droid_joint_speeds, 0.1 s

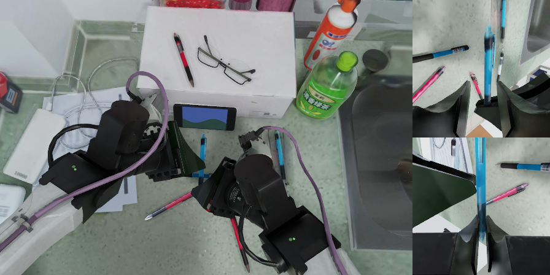R joints 36 95 61 -8 -14 55, 315 6 127, 44 62 -65, -3 -71 -70, 8. L joints -27 102 74 -18 22 -47, 365 24 138, 39 -63 -67, 3 -72 69, 35. Camera 220 -15 760, 31 2 -95, 8 -100 0

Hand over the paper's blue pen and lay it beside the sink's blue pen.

[-0.21, -0.10, 0.00, -0.32, -0.03, -0.33, 1.00, 0.07, -0.18, -0.07, -0.12, 0.02, 0.37, 0.58]
